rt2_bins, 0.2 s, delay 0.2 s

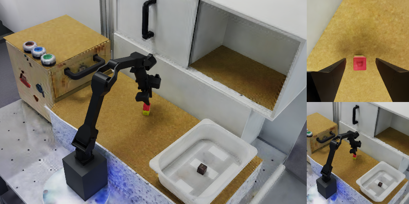R 422 4 98, 15 -29 -95, -85 -52 2, 60. Camera -565 -838 1184, 59 48 -65, 67 -74 6

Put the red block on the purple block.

0 128 128 127 128 128 128 78
